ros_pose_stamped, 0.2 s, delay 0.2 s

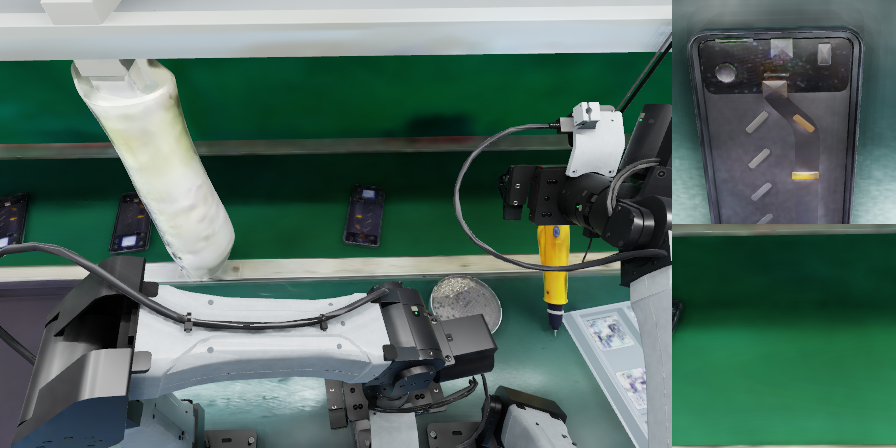R 271 -273 305, 83 1 -56, 0 -100 -1, 98. L 47 -52 101, -1 -1 -100, -12 99 -1, 98. Camera -84 13 677, 62 -2 -79, -3 -100 0
right_pose: {position: {x: 0.2705, y: -0.2726, z: 0.3050}, orientation: {x: -0.884, y: -0.001, z: -0.468, w: 0.004}}
right_gripper: {position: 0.0982}
left_pose: {position: {x: 0.0467, y: -0.0516, z: 0.1011}, orientation: {x: 0.060, y: -0.998, z: 0.004, w: 0.003}}
left_gripper: {position: 0.0975}

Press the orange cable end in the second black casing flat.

finished: true
